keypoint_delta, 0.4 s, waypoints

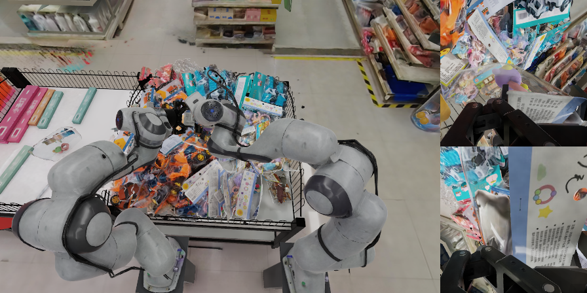R -106 869 668, -23 80 55, -16 53 -83, 88. L -137 869 669, 62 62 49, 8 -67 74, 72. Camera 1343, -1 86 51, 100 1 0

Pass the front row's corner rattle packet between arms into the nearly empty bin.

R501502500501503497503497504 L500498502496526473502474531
